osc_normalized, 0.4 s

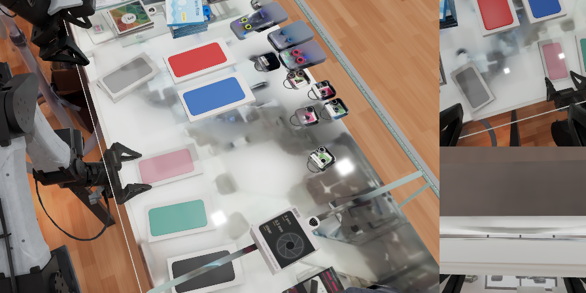R 223 0 16, 83 -11 -55, 12 99 -1, 90. L 228 176 310, 50 -20 -84, -35 -94 1, 97. Camera 227 -425 874, 21 41 -89, 89 -46 0

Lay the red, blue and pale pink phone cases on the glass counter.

[-0.077, 0.005, 0.093, 0.008, -0.083, -0.003, -0.52, 0.001, 0.000, 0.002, 0.000, 0.000, 0.000, -1.00]
